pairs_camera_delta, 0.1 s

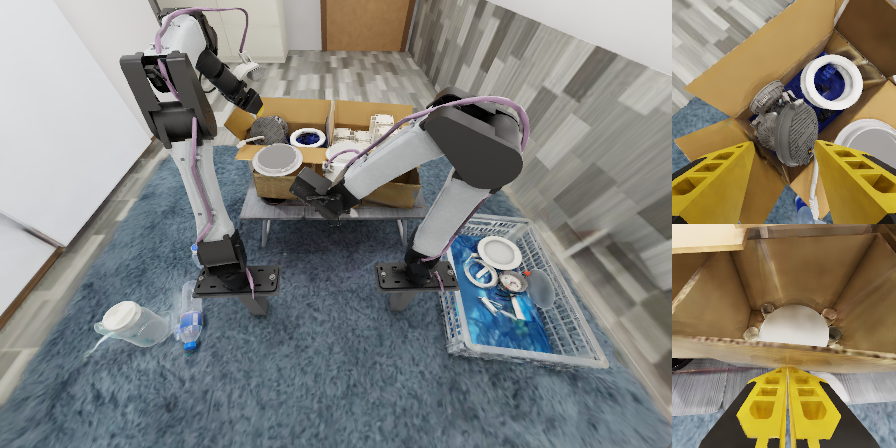R -8 -83 687, 2 -25 97, 100 6 -1, 0. L -255 -359 696, 40 23 88, 71 54 -46, 60. Camera 799, 2 -61 -79

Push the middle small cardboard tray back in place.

R: position x=+8 y=+4 z=+5 rotation rx=-0.9 ry=+1.2 rz=-0.9 | L: position x=+7 y=+12 z=+2 rotation rx=-3.2 ry=+2.0 rz=+0.2 grip=+1
